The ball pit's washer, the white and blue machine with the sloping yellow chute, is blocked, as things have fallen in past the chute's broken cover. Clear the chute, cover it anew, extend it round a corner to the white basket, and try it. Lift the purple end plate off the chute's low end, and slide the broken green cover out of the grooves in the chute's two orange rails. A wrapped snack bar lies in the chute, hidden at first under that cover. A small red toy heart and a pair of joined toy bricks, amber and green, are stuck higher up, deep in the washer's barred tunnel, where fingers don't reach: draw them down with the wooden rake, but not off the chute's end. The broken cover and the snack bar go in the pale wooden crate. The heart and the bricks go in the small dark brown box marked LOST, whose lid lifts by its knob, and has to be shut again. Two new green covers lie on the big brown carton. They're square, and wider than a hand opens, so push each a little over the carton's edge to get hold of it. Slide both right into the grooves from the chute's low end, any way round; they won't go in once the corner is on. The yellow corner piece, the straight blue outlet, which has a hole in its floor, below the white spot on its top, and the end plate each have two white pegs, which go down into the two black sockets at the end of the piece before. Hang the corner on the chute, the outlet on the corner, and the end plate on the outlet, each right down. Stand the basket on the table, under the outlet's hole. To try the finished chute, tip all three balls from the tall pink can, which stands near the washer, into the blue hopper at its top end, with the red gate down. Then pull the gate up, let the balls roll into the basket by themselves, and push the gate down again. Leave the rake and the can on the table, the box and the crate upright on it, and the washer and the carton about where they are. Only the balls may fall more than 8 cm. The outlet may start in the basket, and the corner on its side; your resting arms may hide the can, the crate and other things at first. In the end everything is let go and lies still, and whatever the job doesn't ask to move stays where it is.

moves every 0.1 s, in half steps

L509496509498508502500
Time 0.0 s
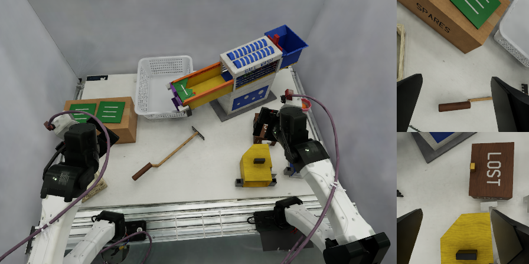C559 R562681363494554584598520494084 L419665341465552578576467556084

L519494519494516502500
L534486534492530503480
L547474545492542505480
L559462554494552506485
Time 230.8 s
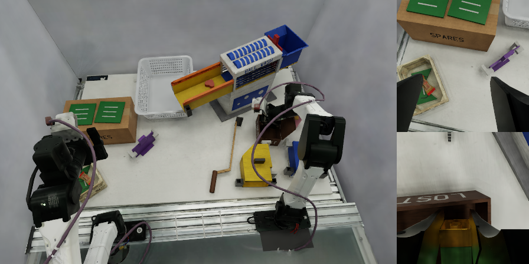C559 R570722392440576525516481597038 L414659335480543588598501522082

R495510488496498500513
R493510488
R493510488
R495510488
R495508490
R495486490
R495462490
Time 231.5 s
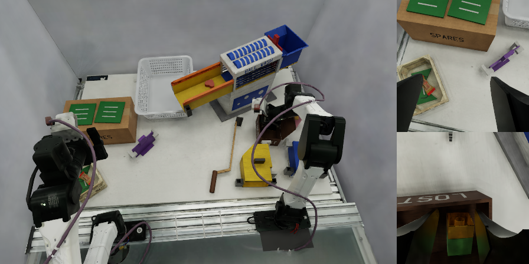C559 R570722391440577524516482597045 L414659335480543588598501522082

R495432490
R496404496
R494378500502502498500
R488364497504504500500
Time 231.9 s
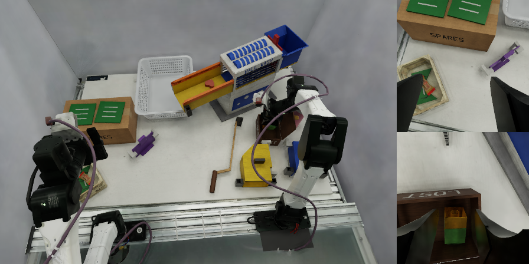C559 R570713393440577523516483597045 L414659335480543588598501522082

R474346496506508500500
R462336498510514503500
R448334495510518505517
R440336492512524505517
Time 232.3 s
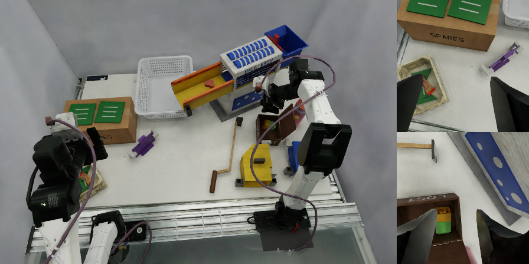C559 R564692396440574531519476595055 L414659335480543588598501522082

R435340490512528507513
R433346490512530507500
R429352487510534507500
R425358489510536507500
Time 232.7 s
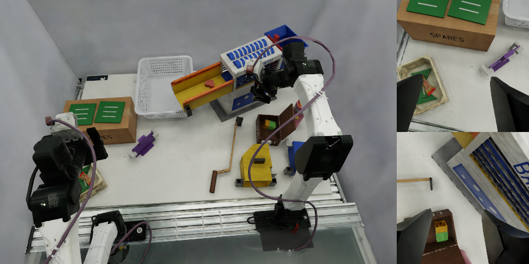C559 R553673396439569539526470592061 L414659335480543588598501522082

R416370491507542508500
R408378494507546510500
R417404507503552512500
R426428523503554514500
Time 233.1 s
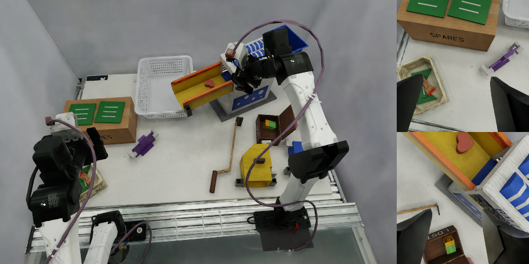C559 R533654394441564550538468587061 L414659335480543588598501522082

R445458539499556514500
R450488561497560516500
R451496575499562518500
R466488568503554518500
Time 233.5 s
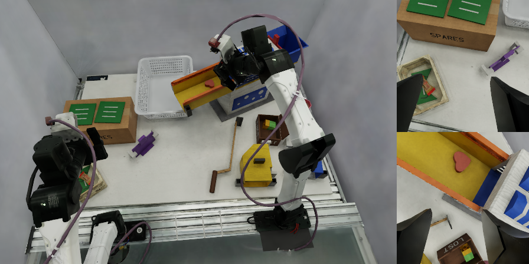C559 R523655400449565557556475579061 L414659335480543588598501522082

R465488572509554523500
R465488576510556525500
R472480568513548523500
R469496576512548525500
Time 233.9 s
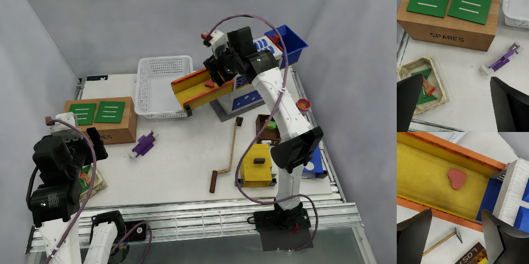C559 R517659407455563564571481568061 L414659335480543588598501522082

R469500574512548527500
R474494570514546525500
R476502565513542523500
R480510557511536521500
